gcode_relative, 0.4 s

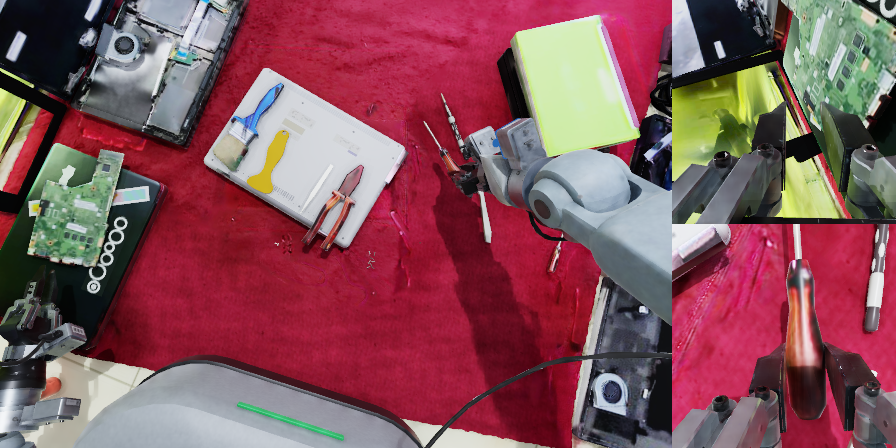R 513 -172 57, 26 26 -93, 71 -70 0, 24. L 113 479 121, 84 39 -37, -34 -15 -93, 21. Camera 271 2 758, 11 3 -99, 28 -96 0

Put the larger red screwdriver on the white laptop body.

T1 G91 G1 X-3.2 Y55.6 Z38.6 A0.2 B-0.3 C6.9 S0.0
T2 G91 G1 X0.0 Y0.0 Z0.0 A0.0 B0.0 C0.0 S21.6
